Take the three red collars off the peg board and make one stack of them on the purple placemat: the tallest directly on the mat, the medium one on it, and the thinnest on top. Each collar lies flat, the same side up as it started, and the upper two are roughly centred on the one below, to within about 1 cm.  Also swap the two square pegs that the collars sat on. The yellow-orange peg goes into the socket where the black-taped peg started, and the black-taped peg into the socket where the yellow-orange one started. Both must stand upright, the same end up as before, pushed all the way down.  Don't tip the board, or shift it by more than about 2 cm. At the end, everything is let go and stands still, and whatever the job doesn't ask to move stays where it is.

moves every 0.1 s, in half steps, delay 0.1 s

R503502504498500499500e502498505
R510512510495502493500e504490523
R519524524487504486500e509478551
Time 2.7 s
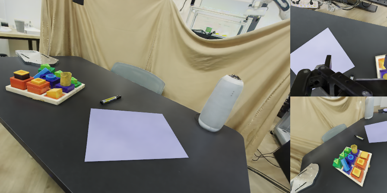C524 R459503330507599492406509532088e396418233

R528544541481504476500e516466587
R534566562475504470500e526458622
R531588584473502467500e543454654
R520610605473498467500e560456680
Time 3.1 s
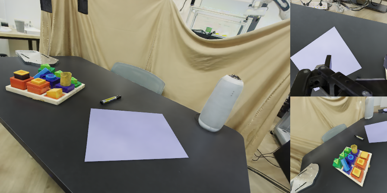C524 R461511336520597483408524531088e398415244

R499630625476492473500e579466695
R468652640483486481500e598480703
R430670651490482492500e614498703
R388680653500480504500e628516694
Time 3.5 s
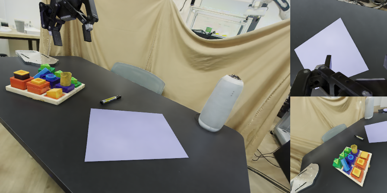C524 R458531352534591476411540521088e406411267

R348676651508482518500e636534680
R384624610509490517500e604532631
R358610607514490524500e605542616
R332592608519492531500e610550602
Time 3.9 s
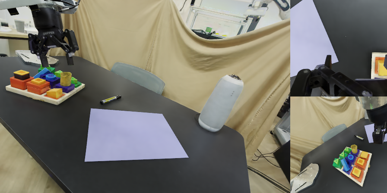C524 R440551366531593481407534513088e419413287

R302578610523494540500e616560596
R292556602523496545500e613564588
R311532589522500547500e608564574
R348512576519504540500e592558556
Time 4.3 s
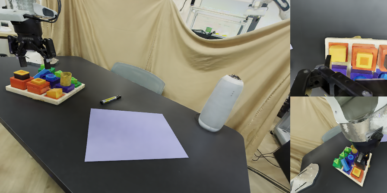C524 R412561379516598493402517510088e430419298

R397502557513506530500e572546540
R442500539507506520500e550532525
R472500526505504512500
R488498518503502506500
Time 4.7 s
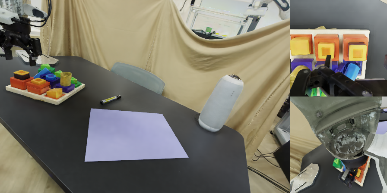C524 R396563386501600499401501512088e439425304

R495498513
R496496511
R496496511
R497498510
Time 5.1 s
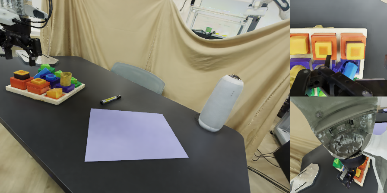C524 R396562387500600499401500512088e440426305

R499500506
hold
hold
hold
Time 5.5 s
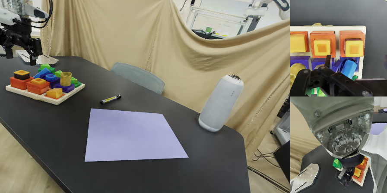C524 R396562388500600500401500513088e441426305

hold
hold
hold
R501516498501500498467
R500532496501498498467
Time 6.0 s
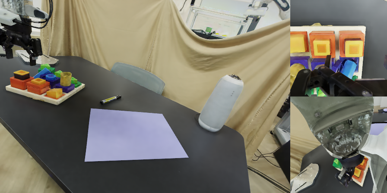C524 R396562388500600500401500513085e442427305

R499544493500496500471
R497538494497496501481
R494536494497498501486
R497532498500500500495
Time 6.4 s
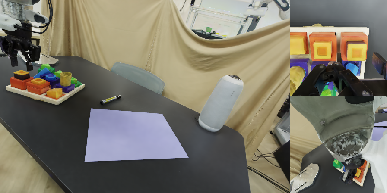C524 R396567387500600500401500511056e443428307

R496530503
R498528503
R498524503
R497524505
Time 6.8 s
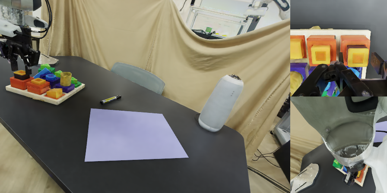C524 R396570386500600500401500511052e444430309

R497524505
R497520505
R497514505
R499508506
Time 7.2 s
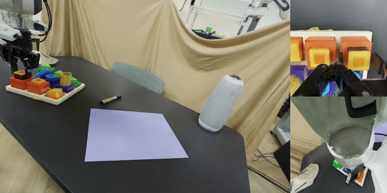C524 R396573386500600500401500511052e444432311

R499504506
R502504505
R500504504
hold
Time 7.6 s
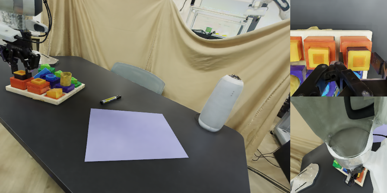C524 R396574387500600500401500511052e444432312

hold
hold
hold
hold
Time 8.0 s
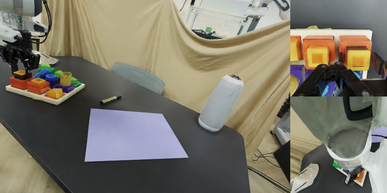C524 R395574387500600500401500511052e443432312

R501498498500500500460
R501498498500500500460
R501498498500500500460
R501498498500500500462
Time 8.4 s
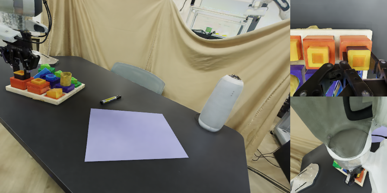C524 R395574387500600500401500511037e443432312

R501498498500500500465
R501498498500500500466
R501498498500500500466
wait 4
R501490494
R503482490
R502468488
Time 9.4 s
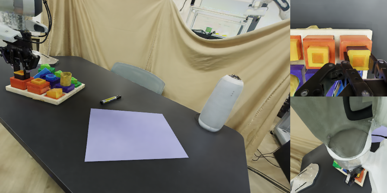C524 R395573387500600501401500511035e443432311

R503458483
R505442482
R506430481
R514414476496496495490
